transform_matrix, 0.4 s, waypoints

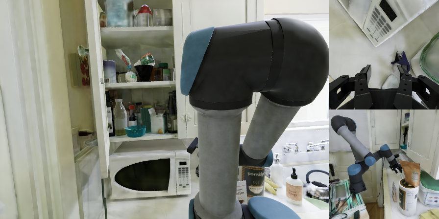R 395 -131 191, 46 -19 -87, 32 -88 36, 45. Camera -184 412 575, 86 -51 -8, -51 -86 -4
matrix: 0.827 0.321 0.462 0.395 0.444 -0.876 -0.186 -0.131 0.345 0.359 -0.867 0.191; gripper: 0.045

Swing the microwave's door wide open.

matrix: 0.711 -0.292 0.639 0.419 -0.021 -0.918 -0.397 -0.049 0.703 0.269 -0.659 0.180
